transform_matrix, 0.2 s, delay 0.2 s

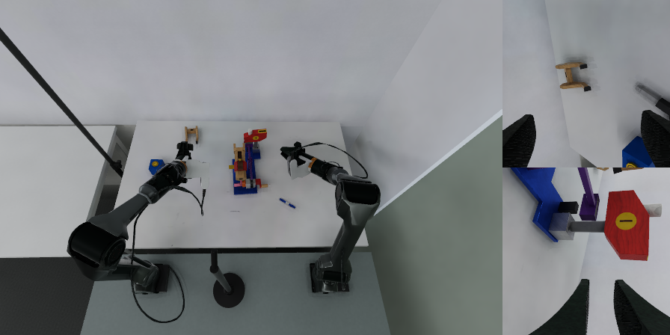R 453 -181 114, 63 71 -31, 27 18 95, 22. L 386 185 173, 75 0 -67, -66 7 -74, 82. Camera -120 -36 980, 50 -1 -87, 0 -100 1
right matrix: -0.729 0.269 0.630 0.453 0.680 0.178 0.711 -0.181 0.079 0.946 -0.313 0.114; gripper: 0.022
left matrix: -0.051 -0.665 0.745 0.386 -0.997 0.073 -0.003 0.185 -0.052 -0.744 -0.667 0.173; gripper: 0.082

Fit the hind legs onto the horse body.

right matrix: -0.706 0.318 0.633 0.455 0.703 0.211 0.679 -0.190 0.083 0.924 -0.373 0.098; gripper: 0.021
left matrix: 0.224 -0.659 0.718 0.423 -0.957 -0.286 0.036 0.194 0.182 -0.695 -0.695 0.164
